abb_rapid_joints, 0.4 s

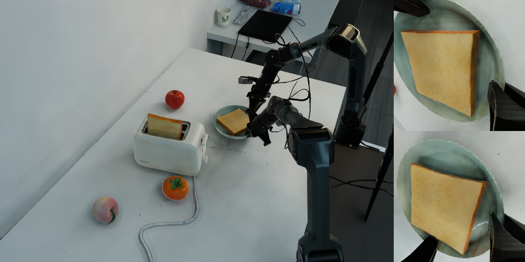R joints -9 106 -61 37 48 -15, 355 -257 51, 16 41 -90, -32 -84 -44, 5. L joints -58 127 -98 22 44 50, 317 -124 52, 41 -18 -89, -73 51 -44, 5. Camera 103 773 935, 31 -65 -69, -90 -44 1
T_ROB_R: MoveAbsJ [-9.3,106.1,-60.6,36.7,48.0,-14.5], vmax, fine, tool0;
T_ROB_R: g_MoveTo 4.9;
T_ROB_L: MoveAbsJ [-58.4,127.3,-98.2,22.4,44.0,50.0], vmax, fine, tool0;
T_ROB_L: g_MoveTo 4.9;

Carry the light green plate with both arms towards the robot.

T_ROB_R: MoveAbsJ [-7.9,97.7,-64.3,31.8,57.8,-5.7], vmax, fine, tool0;
T_ROB_R: g_MoveTo 0.0;
T_ROB_L: MoveAbsJ [-59.5,119.7,-98.8,20.2,51.8,53.3], vmax, fine, tool0;
T_ROB_L: g_MoveTo 0.0;
